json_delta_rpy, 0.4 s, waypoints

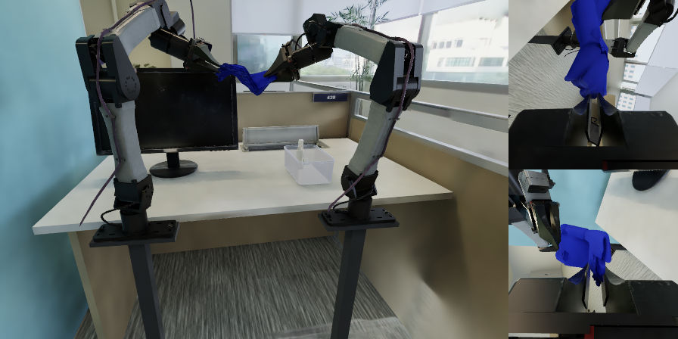R 220 -77 397, 22 91 -35, 35 -40 -85, 17. L 157 79 424, -13 -91 -39, -20 -36 91, 10. Camera -656 68 428, 93 -11 -35, -11 -99 0

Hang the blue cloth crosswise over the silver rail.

{"right": {"position": {"x": -6.9, "y": 0.8, "z": 6.7}, "rotation": {"roll": 1.5, "pitch": -0.8, "yaw": 1.6}, "grip": 0.00}, "left": {"position": {"x": -2.1, "y": -1.4, "z": 4.5}, "rotation": {"roll": -1.3, "pitch": 0.1, "yaw": -0.9}, "grip": 0.00}}
